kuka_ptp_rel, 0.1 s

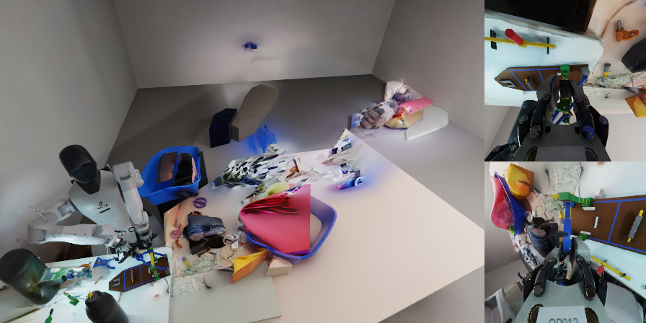R joints -154 77 150 -95 108 29 -9, 477 109 254, 44 53 -72, -14 -75 -64, 11. L joints -55 -94 81 -111 93 1 28, 386 189 182, 9 2 -100, 17 98 4, 21. Camera 1532 217 1658, -66 42 -62, 53 85 0

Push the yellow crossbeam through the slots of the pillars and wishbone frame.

R: PTP_REL {A1 0.01, A2 0.00, A3 0.00, A4 0.00, A5 0.00, A6 0.00, A7 -0.06}
R: GRIP(0.0)
L: PTP_REL {A1 0.22, A2 -0.03, A3 0.01, A4 0.43, A5 0.00, A6 0.00, A7 0.26}
L: GRIP(0.0)
